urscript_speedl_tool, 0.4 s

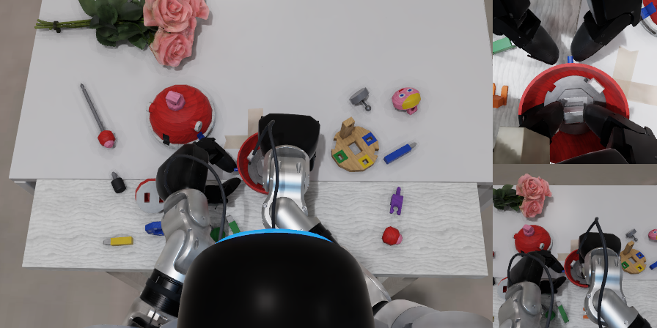R -11 804 304, -18 98 -6, -16 3 99, 19, tips -8 64 126, -12 91 123, -48 36 55. L -71 807 285, 70 69 18, -27 2 96, 12, tips 16 76 121, 16 93 126, 51 47 52. Camera 845, -6 93 35, 100 6 0

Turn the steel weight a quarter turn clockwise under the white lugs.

speedl(in_tool([-0.001, 0.000, -0.002, 0.01, -0.01, 0.04]), a=5) # right
rq_move(255) # right
set_thumb([0.000, 0.000, 0.000]) # right
set_index([0.000, 0.000, 0.000]) # right
set_middle([0.000, 0.000, 0.000]) # right
speedl(in_tool([0.003, 0.003, -0.004, 0.00, 0.00, 0.00]), a=5) # left
rq_move(215) # left
set_thumb([0.000, 0.000, 0.000]) # left
set_index([0.000, 0.000, 0.000]) # left
set_middle([0.000, 0.000, 0.000]) # left
